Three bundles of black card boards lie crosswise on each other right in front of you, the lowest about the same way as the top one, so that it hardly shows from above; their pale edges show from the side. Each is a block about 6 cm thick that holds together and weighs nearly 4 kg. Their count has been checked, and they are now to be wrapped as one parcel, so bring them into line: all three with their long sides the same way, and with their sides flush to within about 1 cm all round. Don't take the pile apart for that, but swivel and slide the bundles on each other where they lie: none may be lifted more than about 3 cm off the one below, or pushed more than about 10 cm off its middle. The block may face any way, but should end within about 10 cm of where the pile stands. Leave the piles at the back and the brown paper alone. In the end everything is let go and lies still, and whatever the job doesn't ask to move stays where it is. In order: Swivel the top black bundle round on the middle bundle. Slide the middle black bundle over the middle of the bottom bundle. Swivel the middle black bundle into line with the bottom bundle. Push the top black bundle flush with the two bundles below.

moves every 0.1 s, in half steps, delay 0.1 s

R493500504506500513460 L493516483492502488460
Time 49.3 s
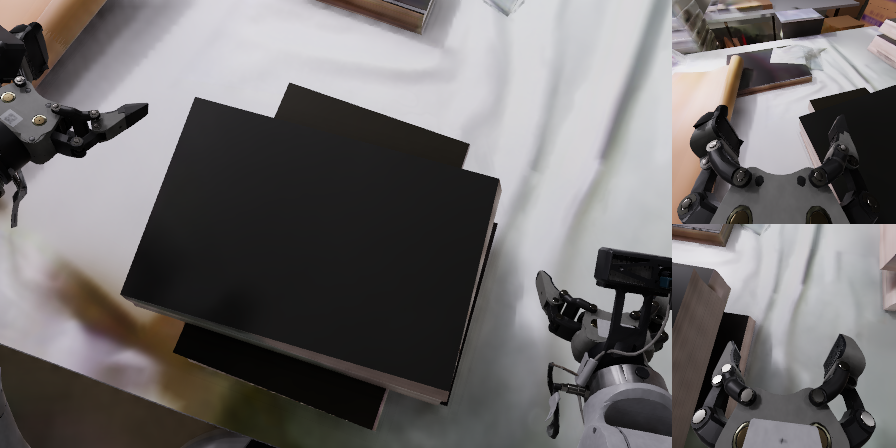C575 R574680282513558580599499485121e546675162 L439643331556527578581501442121e412670215

R488502508515500527460 L486530467483506474460
R488506510516500533460 L477544461478506469460
R488510508513500534460 L476544462478504471460
R486508510511498536460 L478544463478506471460
R487506512511498536460 L480544462477506472460
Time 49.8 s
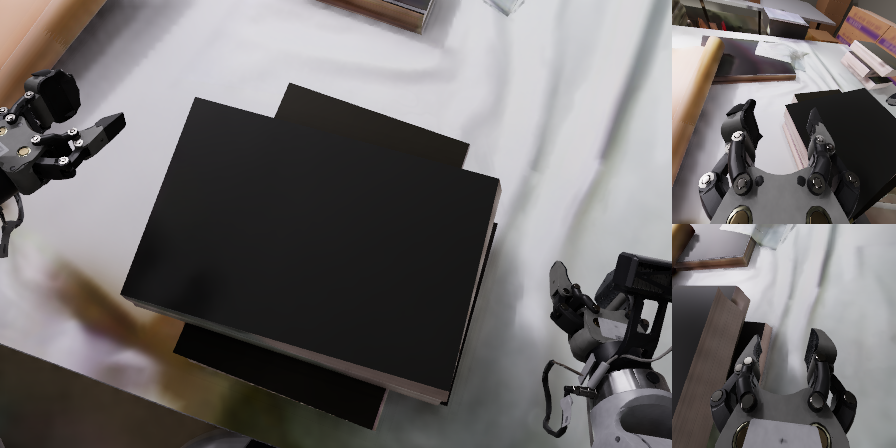C575 R569680285496549587595528489048e542675162 L436650321567523570574471439049e410670208

R490504514511498534460 L481546464475506474460
R488504516509496535466 L482544464475506474465e463488463
R486506517507496536482 L482542464473508475481e453486464
R486506517505496536500 L484546463472510477500
R484506517503494537500 L485544465472508477500
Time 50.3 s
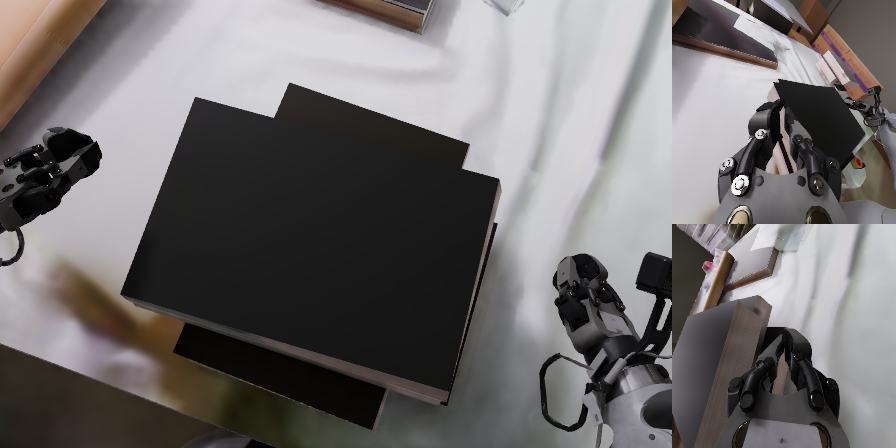C575 R565682288478539590582558495000e539676167 L432660312578520560559442443000e403668200

R485506519502492535500 L486542467472508477500
R484506522500492535500 L487542466472508477500e446476475
R484506522500492535500 L490542468472508477500e438470475
R484504524499492536500 L496546461469510480500
R482506524496492535500 L501544462469510480500
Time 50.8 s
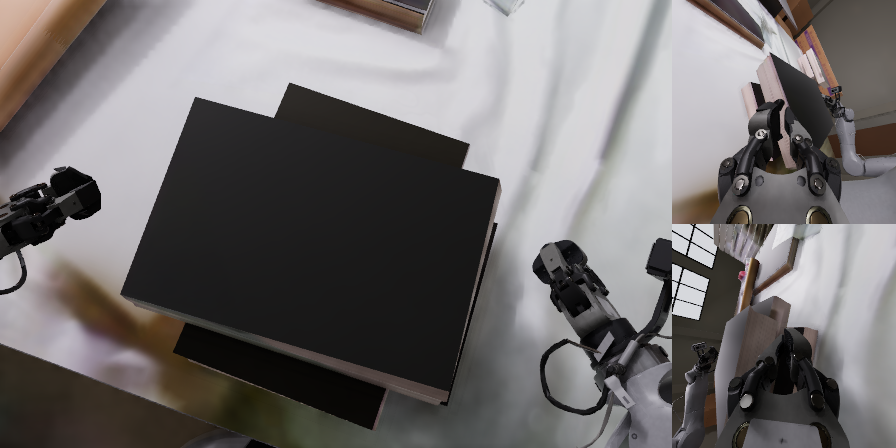C575 R560683293460529587559581501000e540676175 L430670304585516550540419457000e394663196

R481506527496490535500 L506540465469512482500e457476490
R481508527494488535500 L508540464469512482500e450470493
R482508531492488534500 L511544461468512485500
R480506531492490534500e534492536 L515544460466510483500
R482506531493490531500e536490529 L515536466470510484500e466478500
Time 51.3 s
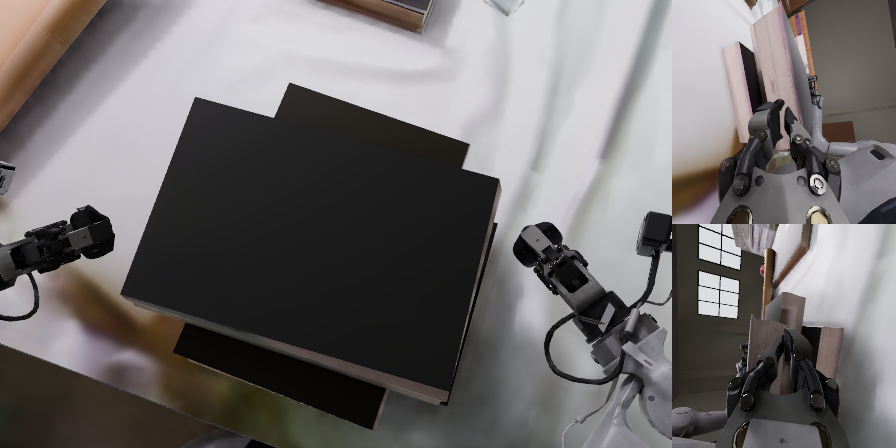C575 R555685300445518581531595500000e544674184 L433679295592513537522405479000e386659194

R484512524491490524500 L514530471476510489500e458472505
R488508521493490519500 L511530474479508494500
R491502513497494509500 L508518485486504496500
R495502510496496508500e525494505 L505512488491504497500e475482506
R493502511497496509500e528494504 L505510488490504495500e469478509
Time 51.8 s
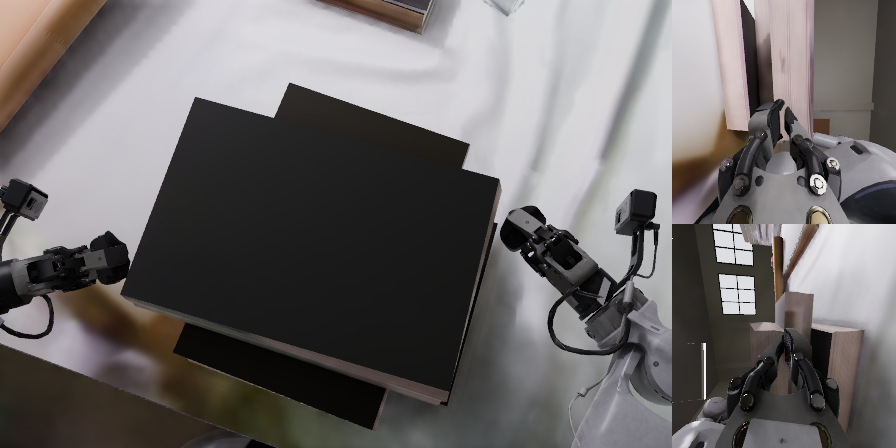C575 R552686304437513577516599497000e549672190 L435684290595511530514401492000e381655195

R495506510496494508500 L506516486489506497500
R494504508496496508500 L507514487489504497500
R494502508496496508500 L505510490491504497500
R492502509497496509500 L506510492492504496500e480484510
R493500511497496509500e521492508 L506510492492502496500e474482512
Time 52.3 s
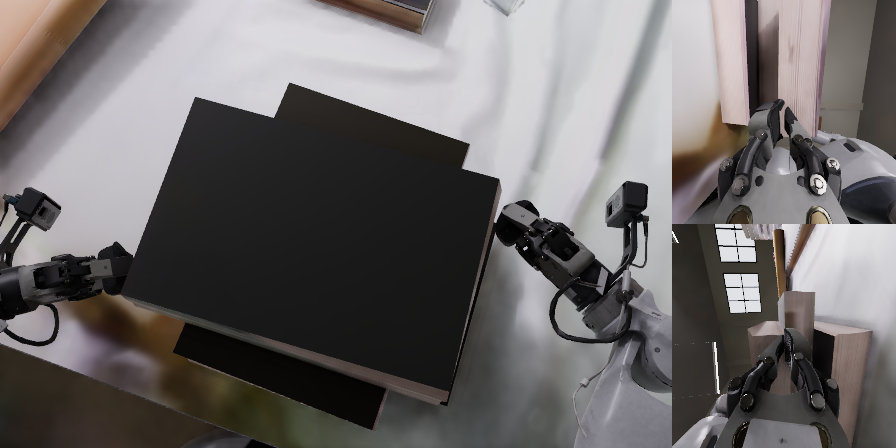C575 R551688306434511574509599494000e553671192 L437687287596510526510400500000e377653196

R494500508497498505500e523494499 L504510492494502500500
R501504502 L501506496
hold
hold
hold
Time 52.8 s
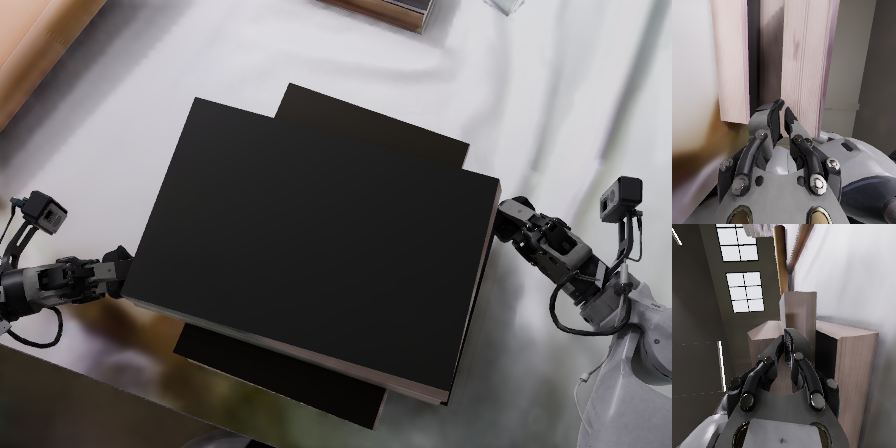C575 R550688307433510573507599492000e555670192 L437688286596510525510401502000e375651197

R489498504 L511498496
R477498507 L523498493
R476498505 L522498491
R484498503503498501500 L513498494
R483494507 L511494488501502497500e489490499
R483490512e510496505 L516490483e488488495
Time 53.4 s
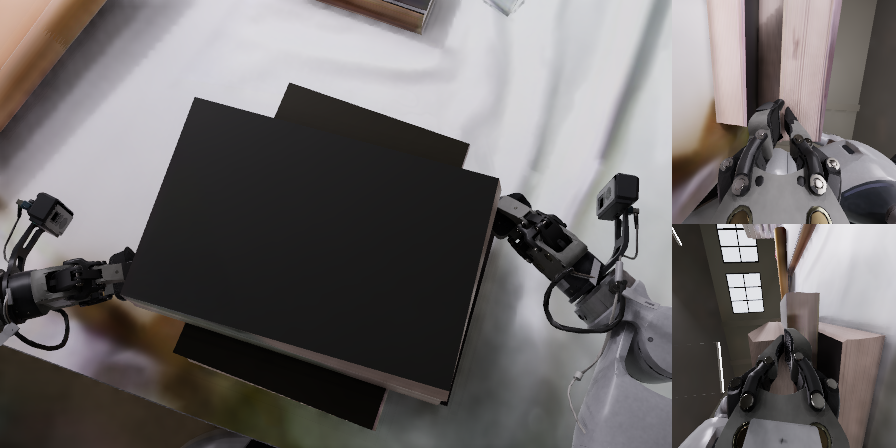C575 R549687308433510574507600493000e555670192 L440688286596510527510401502000e374650196

R481486519e514494510 L519488473
R481486520 L522486468501506497500
R480484523 L523486466501506497500
R479484525 L523486466501506497500
R479484525500494500500 L521486466
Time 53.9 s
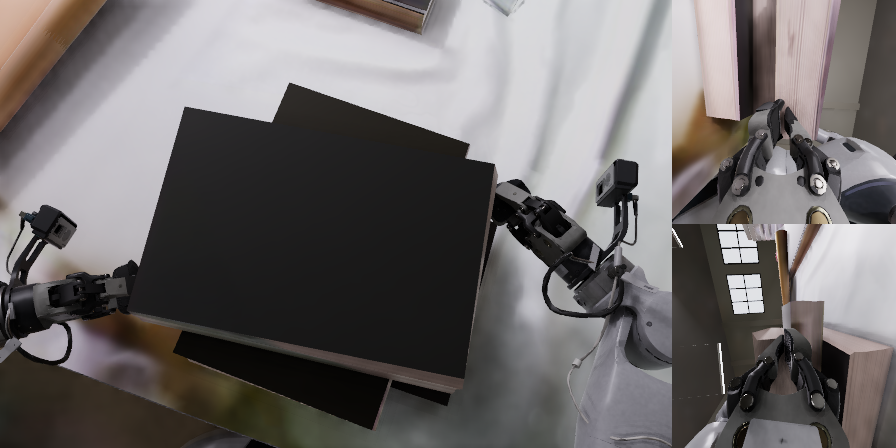C575 R548685313434510574507599493000e557669196 L442686280596510525510401502000e373648192

R479484525 L521486466
R479486525 L522486468
R479486525 L522486468
R477486526 L522484468
R477486526500498500500 L522484468
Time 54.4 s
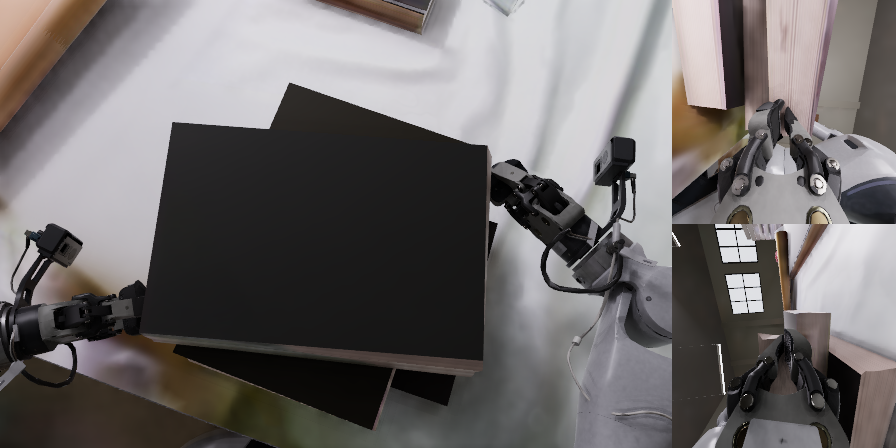C575 R547684319433511573508599492000e557666201 L445684273596510524510401502000e373645187

R477484526 L522484470
R477484526 L522484470
R477486526 L522486470
R476486524502496499500 L524486470
R476486524 L525484471
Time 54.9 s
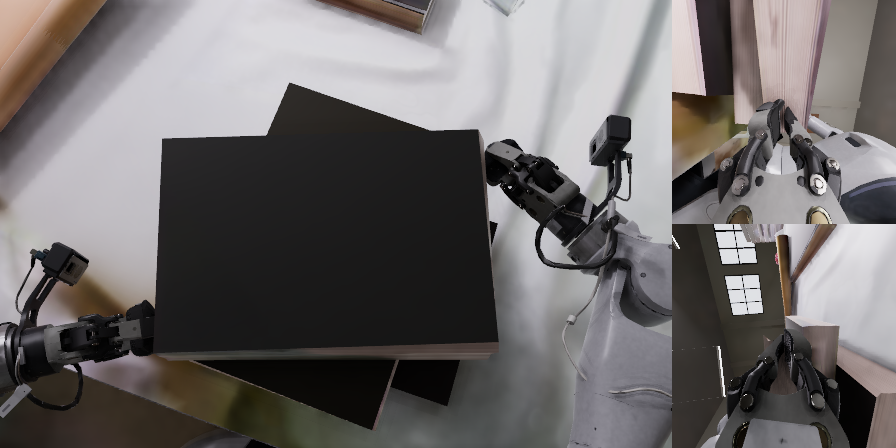C575 R545682325434512574509599491000e557663206 L449682267596510524510401502000e374643181

R476486524 L525484471
R474486525500498500500 L527484471501504497500
R474486523 L527486471
R474486523 L527484471
R473486521500496500500 L527484471
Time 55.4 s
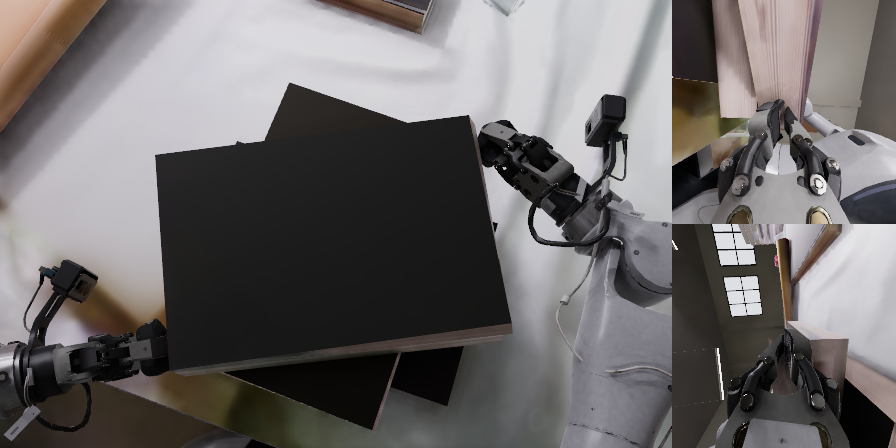C575 R544680330434513574509599490000e557660211 L453680261597510523510401502000e375641177

R471486522 L527484473
R471486522 L527484473
R471486522500496500500 L528484475
R471486522 L528484475
R471486522 L528484475501504496500
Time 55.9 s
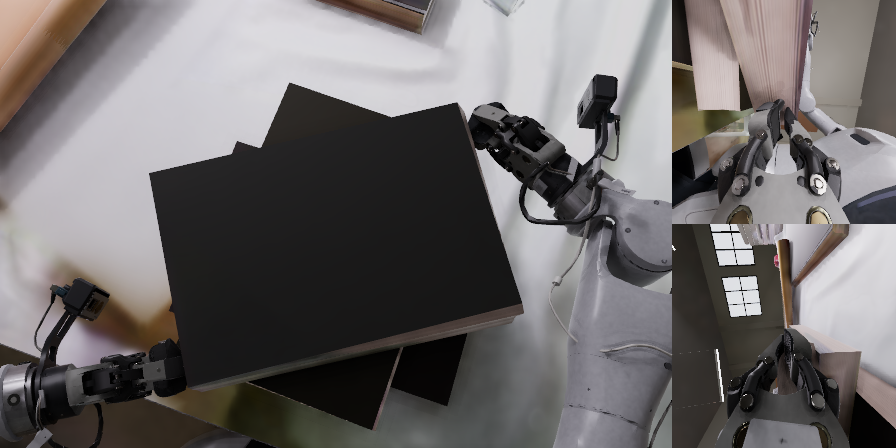C575 R541678336434515574510599489000e556657215 L458678256597510523510401502000e377639172

R470486520500496500500 L528484475
R470488520 L528484477
R470488520 L528484477
R471488515499498498500 L526484482
R474490512 L521486485
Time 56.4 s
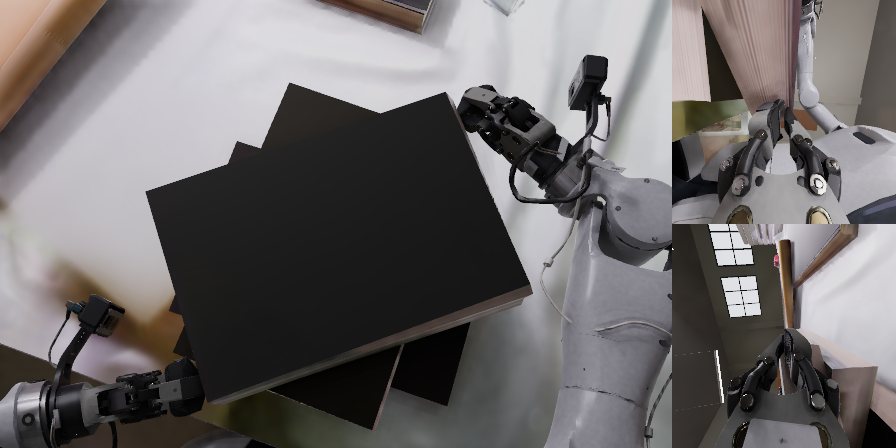C575 R538676340434516574511599488000e556654219 L463677251597510522509400502000e378637169

R490498507 L505496490500500500500
R504508505498500501500 L494504494
R532508488 L466506511
R556504472 L443504526499500503500
R551502474 L453504525
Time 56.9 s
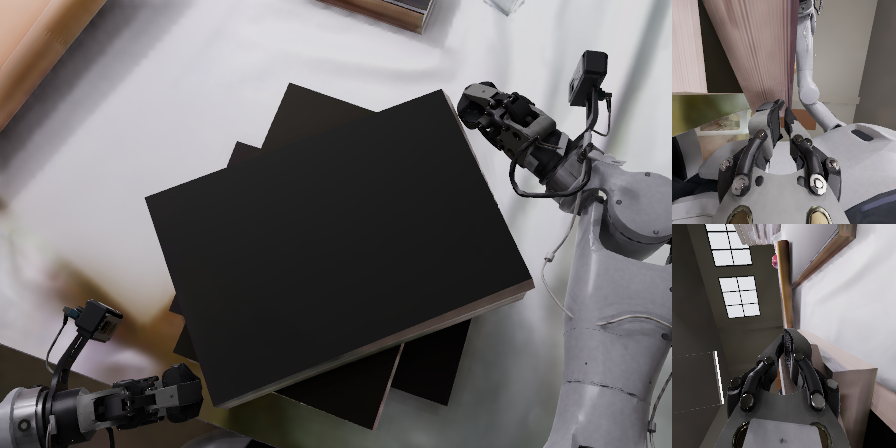C575 R540676340434517573511599488000e556653219 L460676251597509522509400502000e378637169

R536504460503502501500 L468504537e493518525
R526502442 L471504555500502500500e492532542
R530510434503502501500 L470502566
R527510431503502503500 L473504567503504501500
R524508428 L473506569
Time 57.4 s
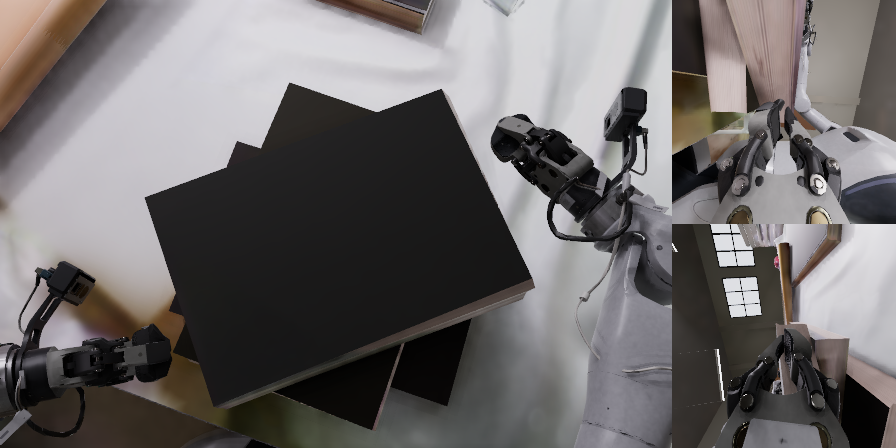C575 R549676326435513575509599490000e559662207 L451678264597510520510401503000e374641180

R524510428 L475504568
R524508430503502501500 L474504565502504499500
R528508429 L470504566
R527510433 L470504566502504499500
R532508434500502500500 L471504563
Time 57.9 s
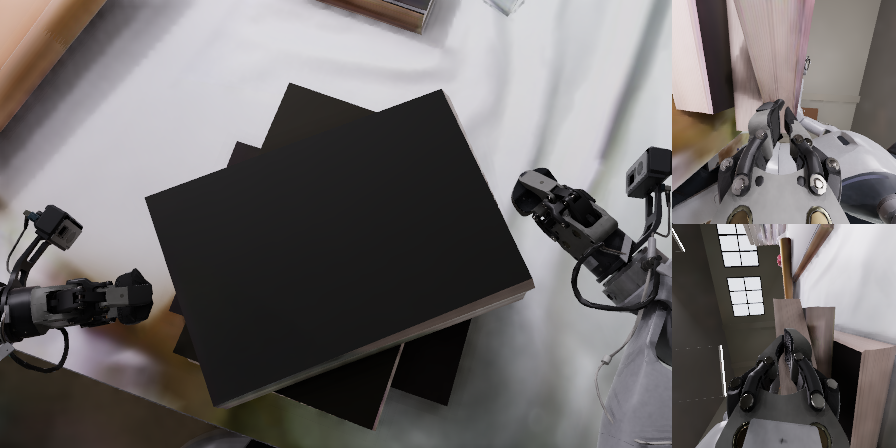C575 R555677310435511575508599492000e560669192 L443679280598510517510400502000e371646196

R533510431500504500500 L470504566502504499500
R534512433 L469504564502506499500e486498578
R529512432500504500500 L475504568502506499500e489494585
R529512430e514504429 L479510569500506500500
R525514432500504500500e515500428 L483508568499506498500
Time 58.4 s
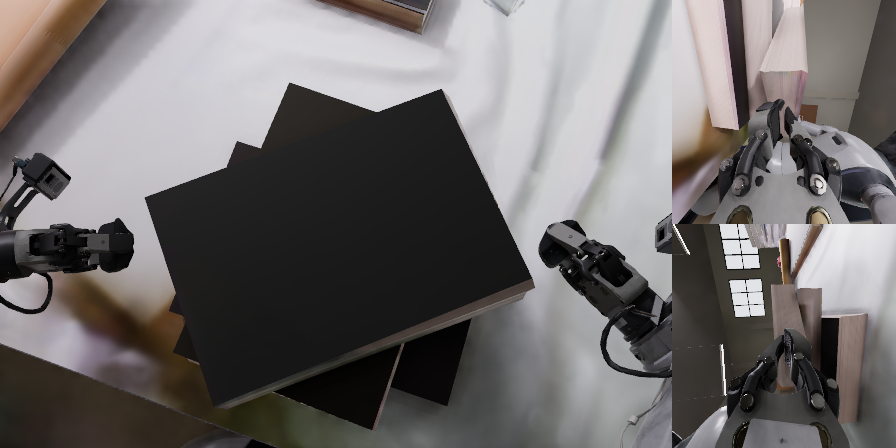C575 R562678293437509577506600493000e560672178 L437681296599509512509400502000e370647214

R512520429497504499500 L498508570501506497500
R496518426500504500500 L510510574502508499500e521498594
R491518430 L517510568502508499500e523492593
R482522434501504502500 L523512562501508502500
R472524437e478494429 L534512556500508500500
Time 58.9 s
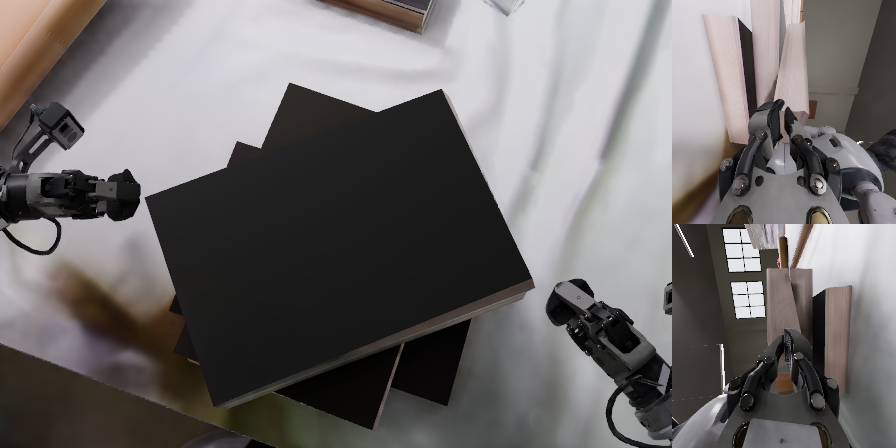C575 R562682277440510579507600493000e558672162 L438685311599509506509400501000e376648234

R472526442501502504500e481492433 L537510551502508499500
R481520460 L525504534
R476514484 L529500518e508488527
R470506499 L533502505e498488515
R465506500 L533506498
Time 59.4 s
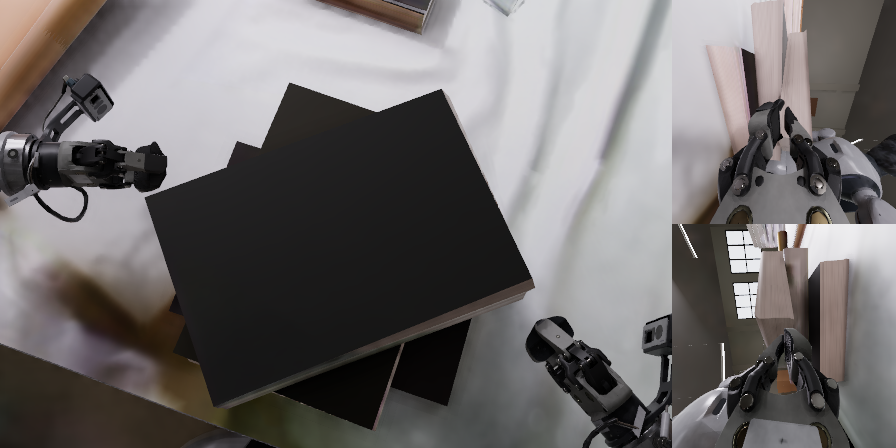C575 R556686270440508580505600494000e554671152 L446686319600509503509400501000e383649245

R471504501 L527502498500504500500
R477504501 L523500501
R482504501 L519500500
R484504501 L517500501e495488510
R484504501 L517500501e493486513
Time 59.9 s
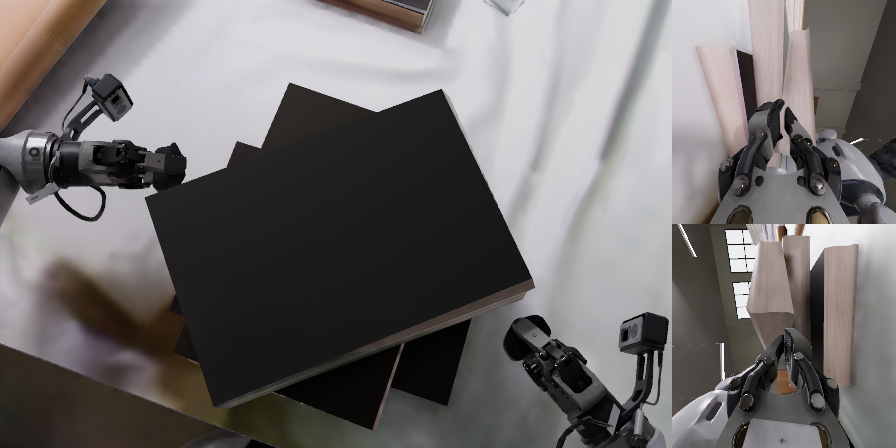C575 R551686270440508580505600494000e551672151 L451687319600508502508400501000e384649246

R484504501 L514504498
R484504501 L515502500
R489502499 L509498501
R496502499 L506498500
hold
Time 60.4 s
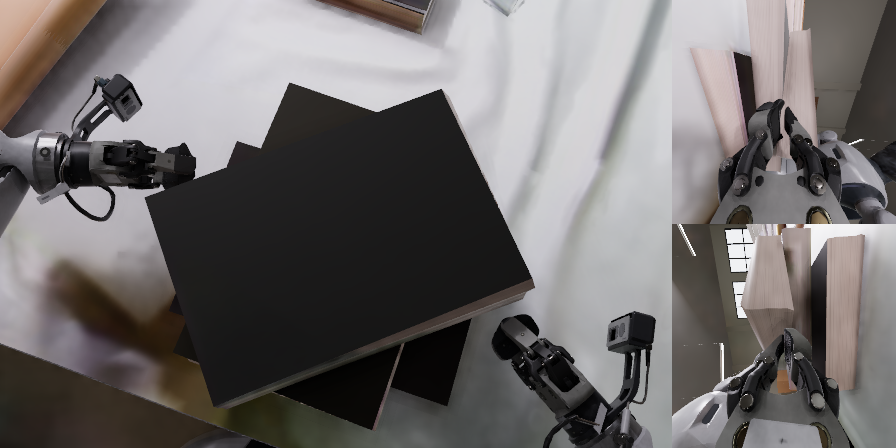C575 R548687270440508580505600494000e550672151 L453687319600509502509400501000e383647247

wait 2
R499502511 L505500490
R499500523 L507500481
R499498530 L503502476
R501498529 L502500479
R500498521 L502498485
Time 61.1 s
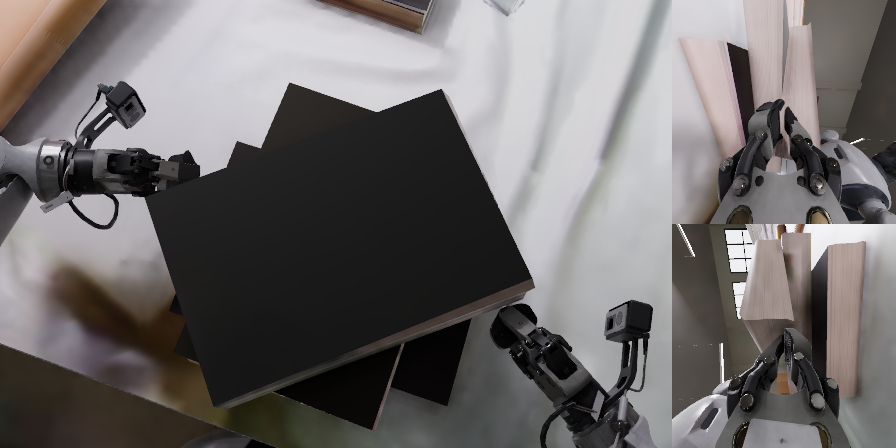C575 R548687275440508580505600494000e550673154 L455687315600509502509400500000e381647245

R498494513 L501498491500502500500e488488502
R498490515 L500496492e484484503
R499486517503500501500 L496494489502500499500
R501484523504498501500 L495492483
R502482527 L492494475
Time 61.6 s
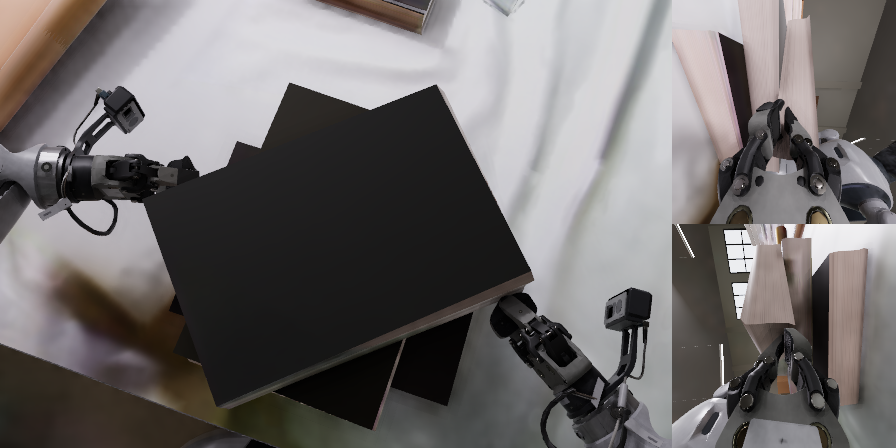C575 R548686278440508579505600493000e551673158 L454686313600508502508400499000e377645243

R501480529504496501500 L492492469500500500500
R501480531502494499500 L492492467
R502480533502494499500 L493492464499500498500
R500480534504494499500 L494492466499498498500
R500482534503494501500 L493490464e469472480
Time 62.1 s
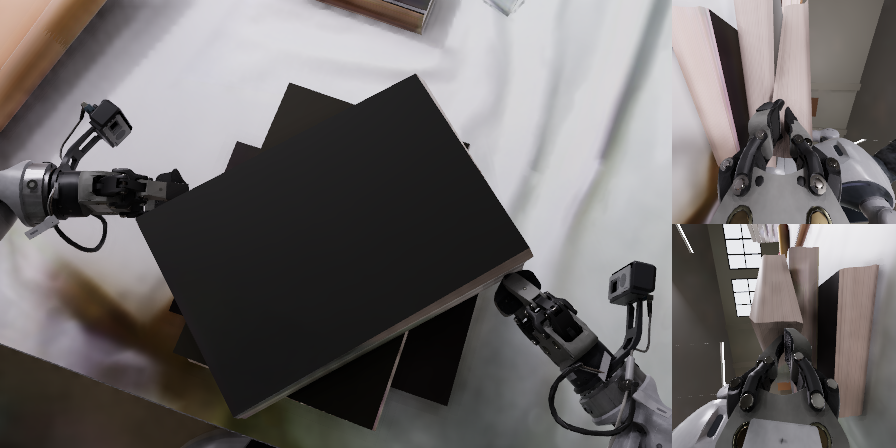C575 R549684284437508577505600494000e555673165 L452684308600508505508400500000e371641238

R498482534503494501500 L493490464498500501500e469470482
R498480534502494499500 L495492464
R498480534502494499500 L495492464500500500500
R497480532502494499500 L498490465500498500500
R495482533503494501500 L498492465
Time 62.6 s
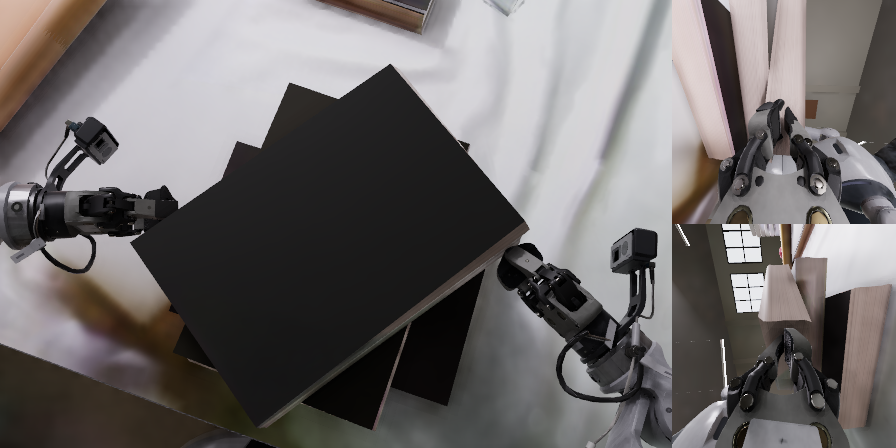C575 R549681292434508574505600494000e558673174 L450681302599508509508400500000e364634233

R494482533503494501500 L498490465499500498500
R494480533502494499500 L498490465499498498500
R492480534502494499500 L500490465
R492480534503494501500 L500490465500500500500
R489482533503494501500 L500490466500500500500
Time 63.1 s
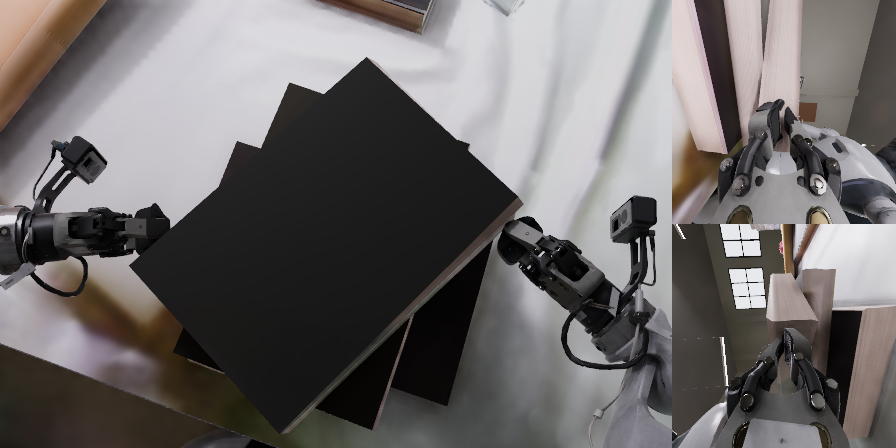C575 R549679299430508571506600494000e561671182 L448679295599508512508400500000e359627230

R487480533503494501500e517486535 L502490466498498501500
R487482531502494499500e518486530 L503490468
R488484529502494499500 L503490468499500498500
R491484524 L504492472e493484490
R489486520503496501500 L505494475e495488489
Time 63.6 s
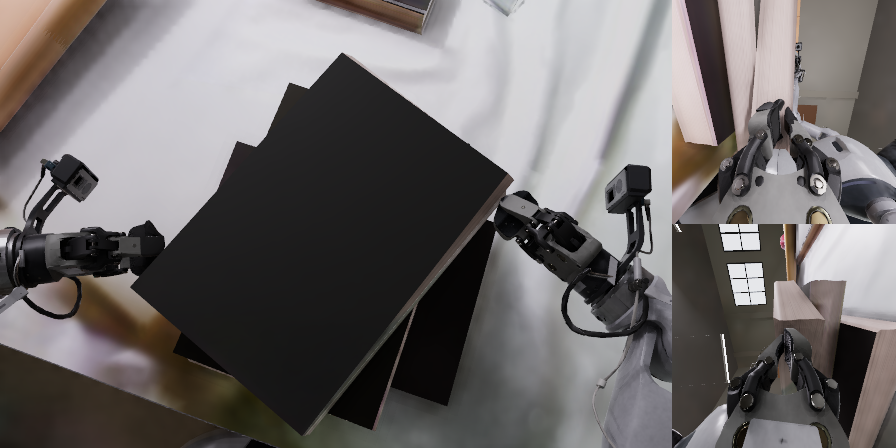C575 R547677306428508569506600495000e564669188 L448676290599508515508400500000e357620229

R499494509 L496500489498500501500
R506502498499498498500 L490506501499498503500
R505506467 L494508533499496503500
R500508439 L497508564499494504500
R498510446e512508444 L502502554
